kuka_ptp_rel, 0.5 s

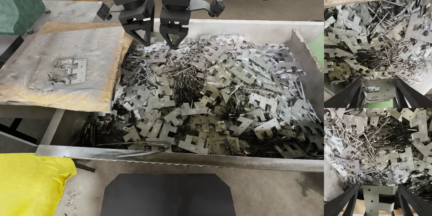R joints -103 13 112 -81 86 -15 -71, 603 -13 250, 13 -2 -99, -98 16 -13, 65. L joints 97 -25 -104 73 -96 49 57, 613 64 246, 2 -28 -96, 99 -13 6, 51. Torso joints 187. Base. Camera 219 23 503, 51 0 -86, 0 -100 0

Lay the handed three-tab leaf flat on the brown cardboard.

R: PTP_REL {A1 -1.11, A2 5.19, A3 0.55, A4 -4.19, A5 0.62, A6 -0.54, A7 0.54}
R: GRIP(66.2)
L: PTP_REL {A1 0.00, A2 -1.03, A3 0.00, A4 0.00, A5 0.09, A6 -0.58, A7 0.01}
L: GRIP(37.2)
SET_base({forward 0.1, left 0.0, turn_left 0.09})
